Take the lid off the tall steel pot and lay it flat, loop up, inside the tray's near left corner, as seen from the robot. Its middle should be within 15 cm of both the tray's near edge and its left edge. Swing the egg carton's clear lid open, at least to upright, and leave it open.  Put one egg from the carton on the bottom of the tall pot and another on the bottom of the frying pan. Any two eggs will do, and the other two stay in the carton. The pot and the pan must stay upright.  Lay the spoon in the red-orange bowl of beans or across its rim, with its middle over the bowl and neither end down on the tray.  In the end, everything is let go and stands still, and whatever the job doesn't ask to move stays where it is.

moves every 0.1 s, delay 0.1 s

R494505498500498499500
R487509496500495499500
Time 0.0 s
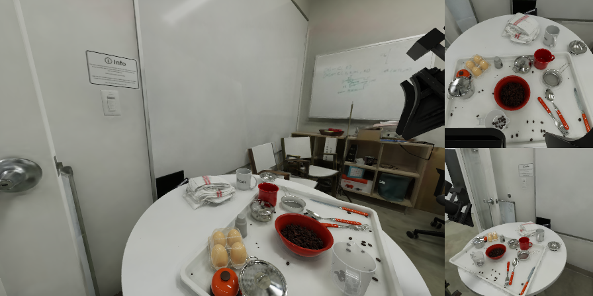C514 R595513341444569546563499578074

R476518493499492497493
R467527489498488496493
R468531490498488494500
R468534490498488493496
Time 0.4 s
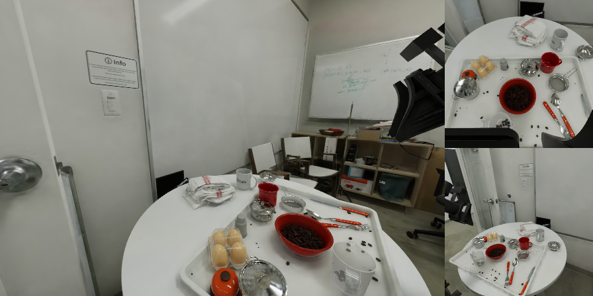C514 R587516339441569542557498582067

R467535488499486494493
R463538486498485493500
R471532489498487494500
R471532488498487494493
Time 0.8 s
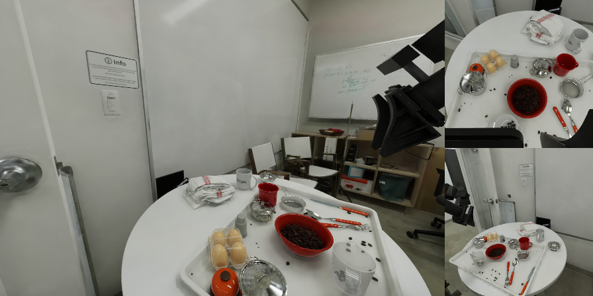C514 R578524336441573535547497588061

R468529488499486496494
R460530485499483496500
R467525487499486497500
R467526487498486496493
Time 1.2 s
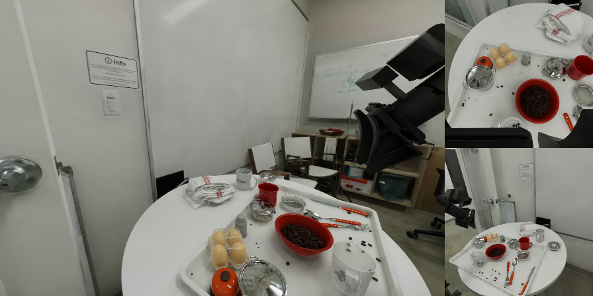C514 R569532333440575527537496593055

R467526487498485496493
R460530485498483496500
R470528485498486496500
R471530484498486495493
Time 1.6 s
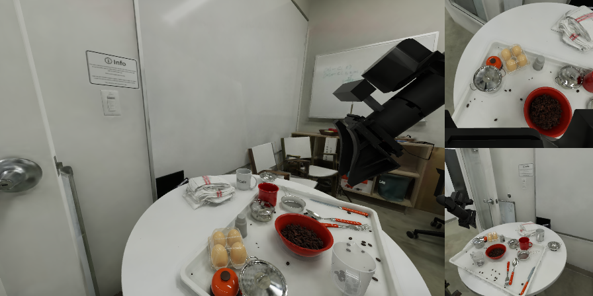C514 R560536331439577521527496596048

R469530484498485495493
R462533483498483495500
R472531484498486495500
R475534483498486494494
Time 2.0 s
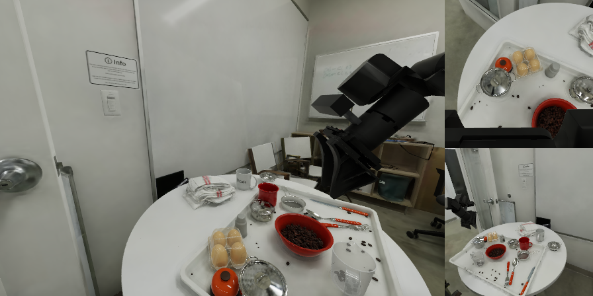C514 R549543328439579513515495599041

R473535483498485494494
R466538482498484494500
R477535483497486494500
R481540482497486492494
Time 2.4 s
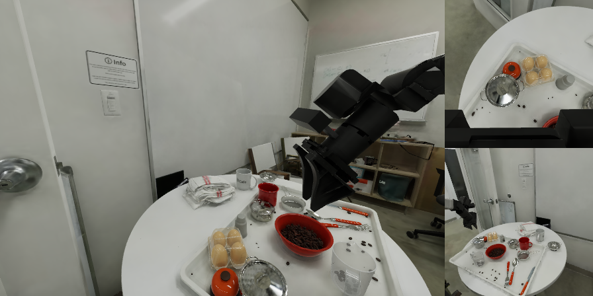C514 R539549326440579506504495600035

R481543483497485492494
R477546484497484491500
R487544482496485490500
R495545482496486489500
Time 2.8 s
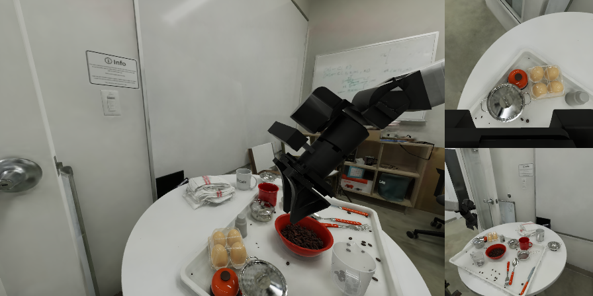C514 R530555325440580501495494600029

R500542484496487489500
R500540486496487490500
R502539486496488490500
R505538485496489490500
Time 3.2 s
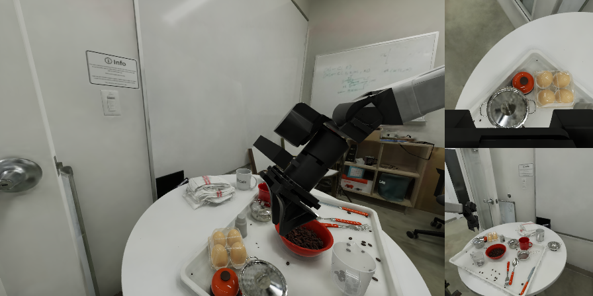C514 R526561324442581495485495599029

R507535486496491490500
R508533486496492491500
R508532486496492491500
R508533486496492491500
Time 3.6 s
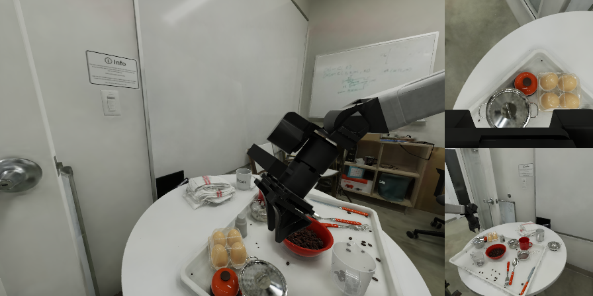C514 R524564324444582492480496598029

R507534487496492491500
R509533487496493491500
R511531487496494491500
R513528487496495491500
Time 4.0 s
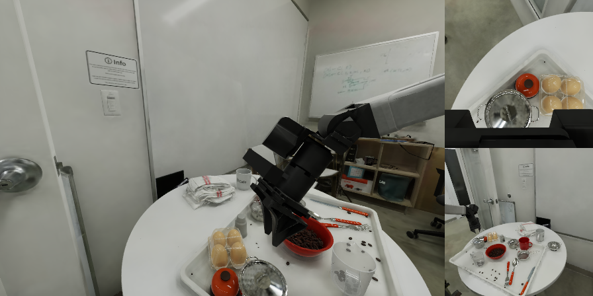C514 R523567324445583490476496597029

R512526487497496492500
R511525487497496492500
R511525488497496492500
R511523489497497493500
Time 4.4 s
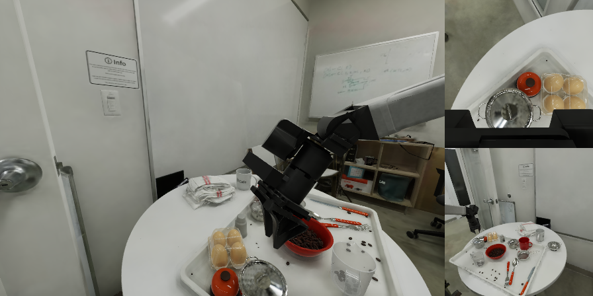C514 R524569323447584488475497597029

R509516492497498494500
R505506496498499497500
R502501499
R499498501
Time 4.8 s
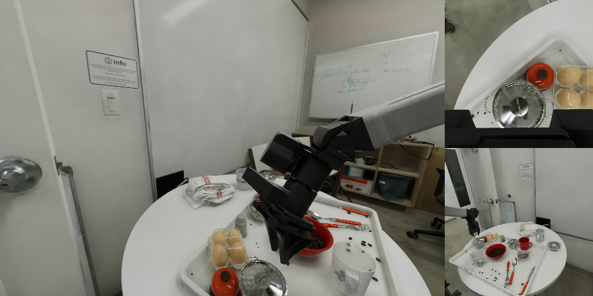C514 R526574321452587485473502596029

R498498502
R498498502
R498498502
R498498502
R498498502
R498498502
R498498502
R498498501
R498498501
R498498501
R498499501
R499499501
hold
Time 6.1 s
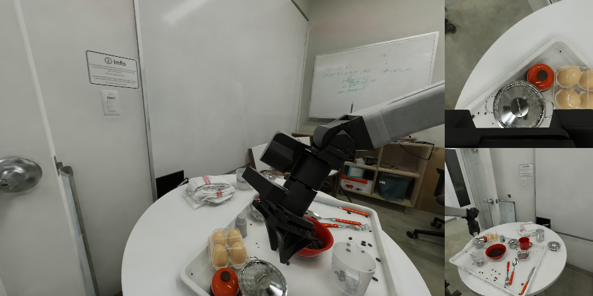C514 R526573321452586485472502596029

hold
R493503499
R487506498
R480511496
R482518492
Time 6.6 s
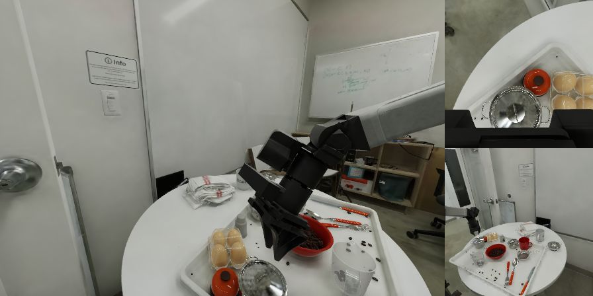C514 R522572322449585486472500596029

R493520489499501495500
R502524488499501494500
R507524490499502493500
R507520494499502494500
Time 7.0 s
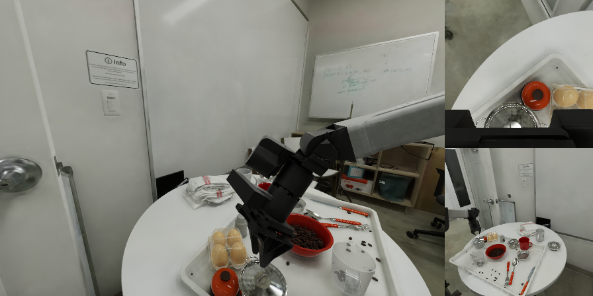C514 R516576320448584485471499596029

R506521496500502495500
R505519497500502496500
R504517497500502497500
R503515498500502497500
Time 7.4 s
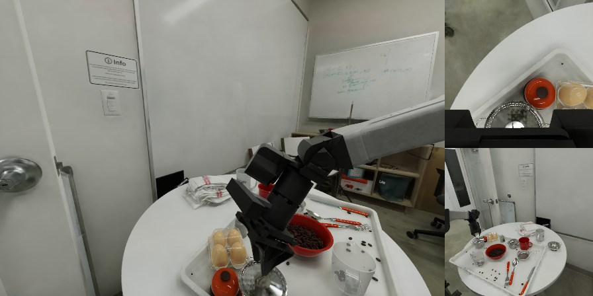C514 R517580320450585484471500596029

R503516497500502497500
R504518497500502497500
R503517498500502498500
R502516498
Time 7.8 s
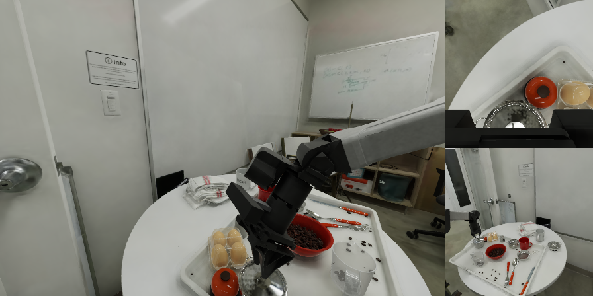C514 R517581320450585484471501596029

R503516497500502498500
R505516497500502497500
R507517496500502496500
R508517496500502496500
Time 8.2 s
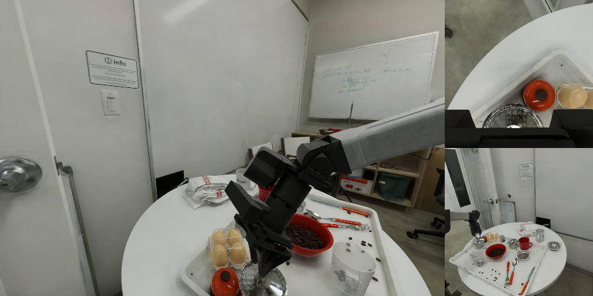C514 R516581320448584485471500596029

R508517496500502496500
R508517496500502496500
R508515496500502495500
R506511498500501497500
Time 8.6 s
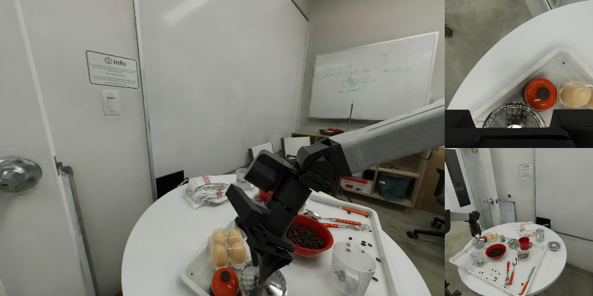C514 R517583319449585485472501596029

R503505500
R502500501
R499497502
R499497502
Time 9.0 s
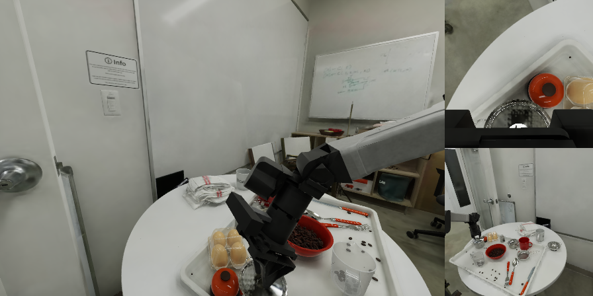C514 R518586318451586484472502596029

R499497502501500500472
R499497502501500500472
R500497501500500500485
R500497500
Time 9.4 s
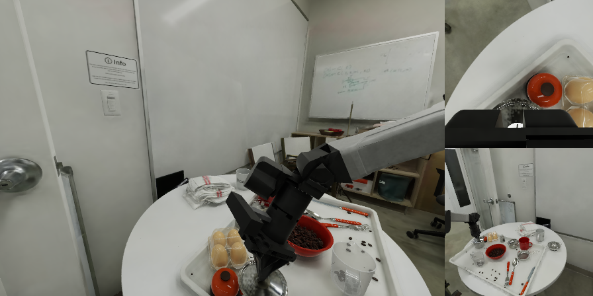C514 R518586319451586485473501596001

R500497500
R500498500
R500497501
R500498500
R497484501501500502500
R494472502501500504500
R490449503502500507500
R487427504503500511500
R486428504503500511500
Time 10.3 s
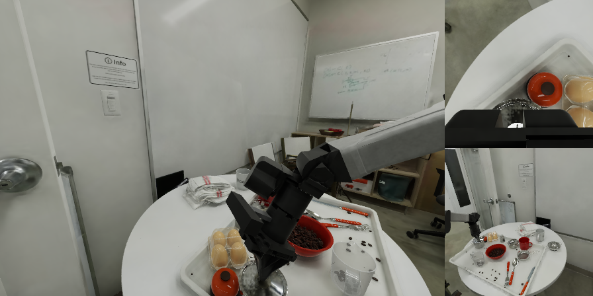C514 R519585319452587485473501596001

R488413503504500514500
R490428502503500512500
R497425499503501511500
R509431493502502509500
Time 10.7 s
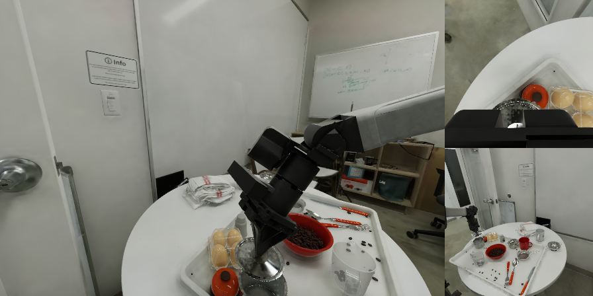C514 R515569320444582487473496596001

R521434488501504508500
R529456483500505505500
R527476481500506505500
R524495481500506505500
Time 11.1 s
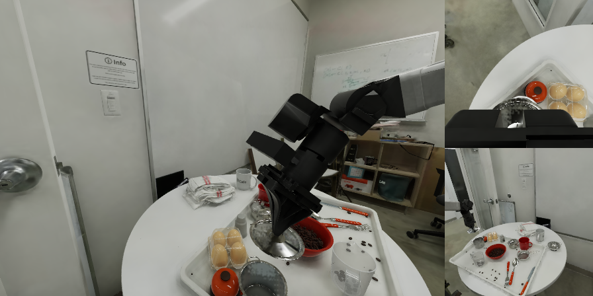C514 R524556316443581489476496597001

R514499487500505504500
R513500488501505505500
R512495489501506507500
R519496486501507507500
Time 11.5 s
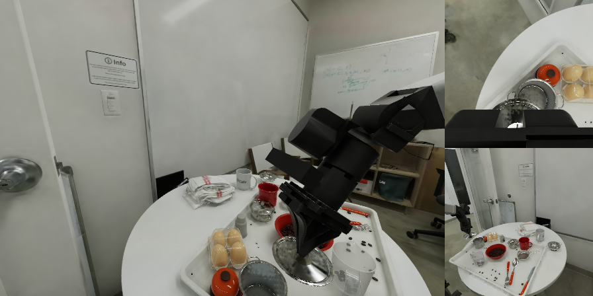C514 R533563311447584490480499598001

R520497484501507506500
R517499484501507507500
R514500486501506507500
R513505488501506506500
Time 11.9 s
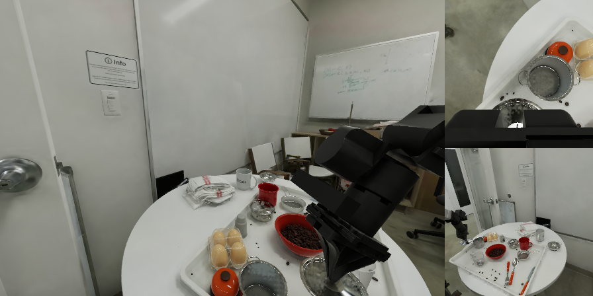C514 R546571304451587492486501599001

R511509490501506506500
R505503493501505507500
R503507494501504506500
R500511496501503506500
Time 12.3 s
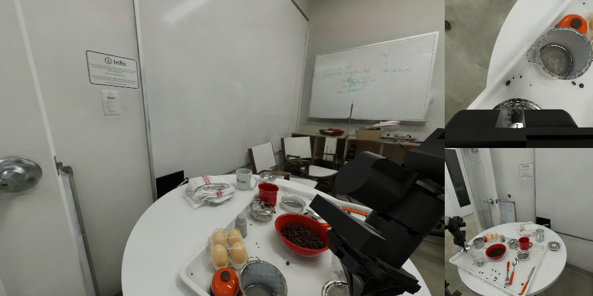C514 R553579301454589494490502599001

R496507497501502506500
R498512497501501505500
R497518497501501504500
R499526497500501503500
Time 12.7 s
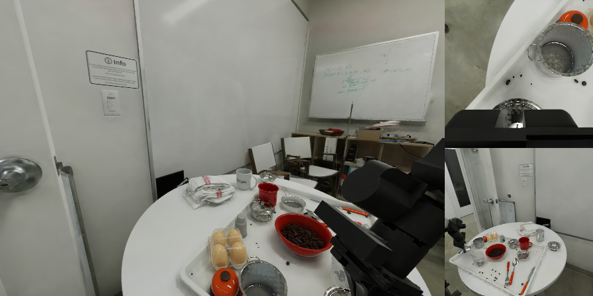C514 R553582301450587495491501600001

R501533497
R501533497
R499528498
R496519498501500504500
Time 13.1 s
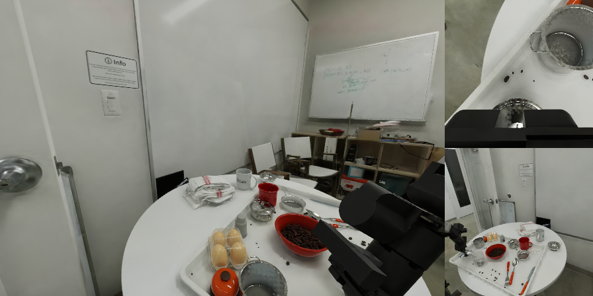C514 R554591300452588495492501600001

R496515498501500504500
R496513498501500504500
R497513498500500503500
R500513498
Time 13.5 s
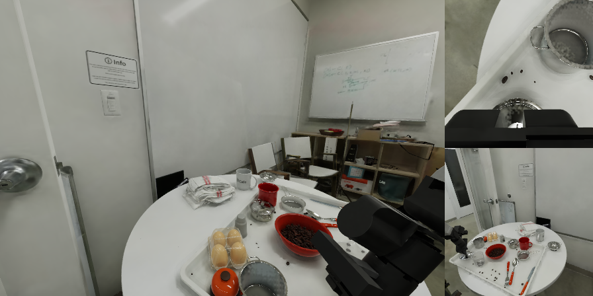C514 R553595300451587495492501600001

R501513498
R501512498
R501512498
R501512498
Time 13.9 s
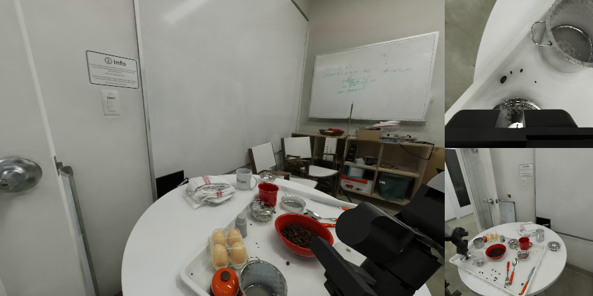C514 R553599300451587495492501600001

R501509498
R501506498
R501504498
R501503498
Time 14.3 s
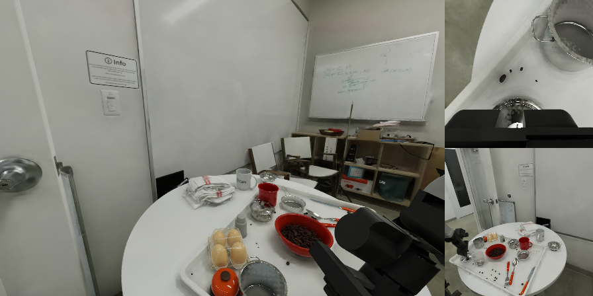C514 R553600300451587495492501600001

R502503498
R501502498
R500501498
hold
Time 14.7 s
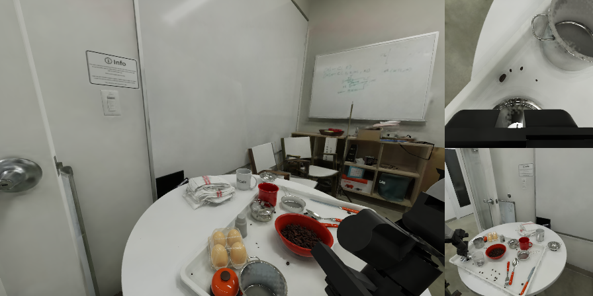C514 R553601300450586495492501600001

hold
hold
hold
hold
R501501500500500500524
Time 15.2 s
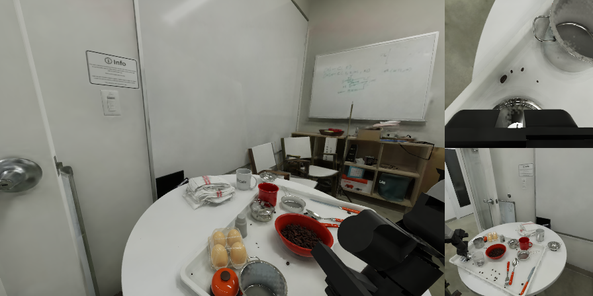C514 R553601300449586495492501600001

R501501500500500500524
R501500500500500500520
hold
hold
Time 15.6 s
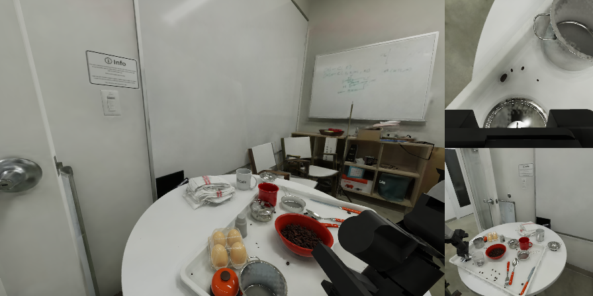C514 R553601300449586495492501600025

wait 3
R494486501501500503500
R488473502501500506500
R484454502502500508500
R480434503502500511500
R482427504502500509500
R490432506501501505500
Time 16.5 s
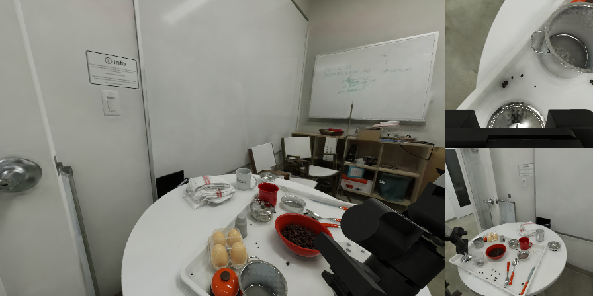C514 R549590300443582496492499600025

R496450514501502499500
R497462523501504495500
R490475535502505495500
R485483545502507497500
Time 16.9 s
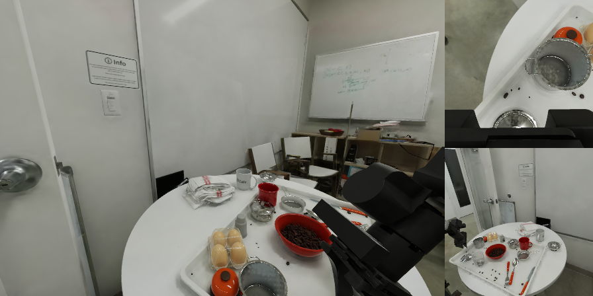C514 R547580303444583497494499600025

R486492544503507498500
R488501543503506497506
R489505541504505496506
R485501542504504498500
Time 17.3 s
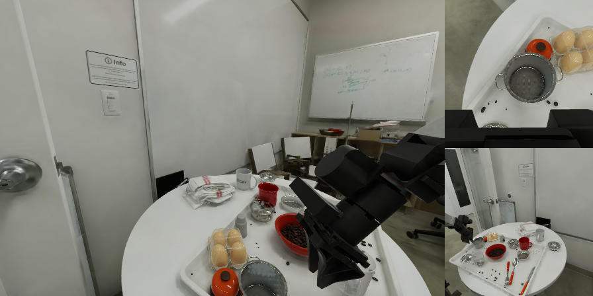C514 R541578314442582502501498600029

R480497546505505501500
R478496548505505502500
R478498547505505501500
R479502547505505500504
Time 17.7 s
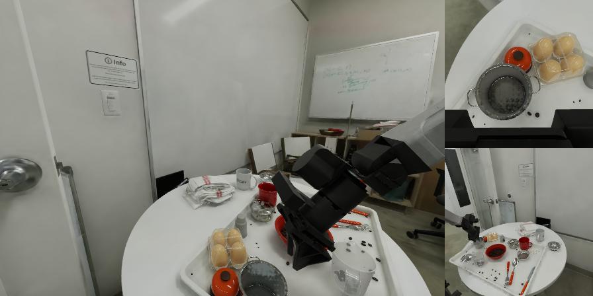C514 R534580325441580508507496600031

R482504545505505500500
R485505542504504500500
R493503532504503499500
R494502529503503498500
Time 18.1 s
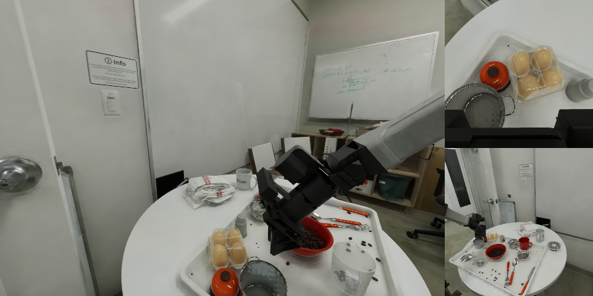C514 R527582336439578513513493599034

R494500526503502498500
R492500526503502499500
R495500526503502499500
R499501524503502498500
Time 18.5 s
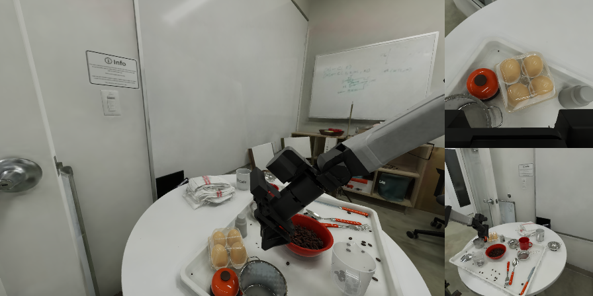C514 R523584340438577515515493599034

R500500521503502498500
R501499519503502498500
R500499519503501498500
R499499520503501498500
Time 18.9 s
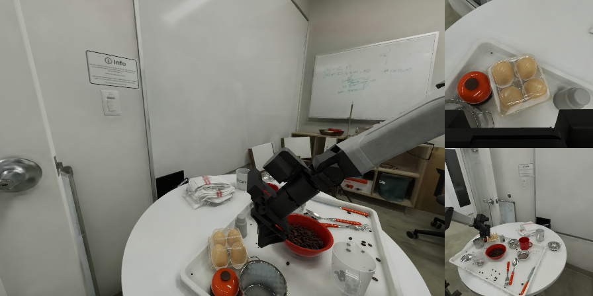C514 R522585343438577517517492598034

R499499521502502498500
R502499519502502498500
R504498516502501498500
R505498513502501497500
